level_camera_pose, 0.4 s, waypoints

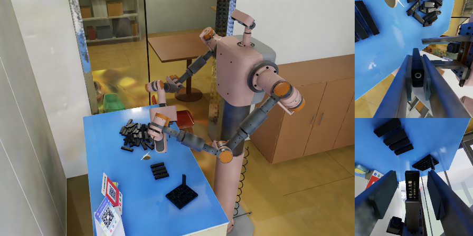R -65 960 1230, 10 72 -69, 99 -14 0, 37. L -68 941 1175, 11 69 72, -10 -71 70, 10. Camera 1141, 0 56 83, 100 0 0
R484740557510572431599486500037 L483735544511569572490429570010

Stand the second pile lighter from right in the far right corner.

R482729560511579440599498516037 L483735544511569572491429570000
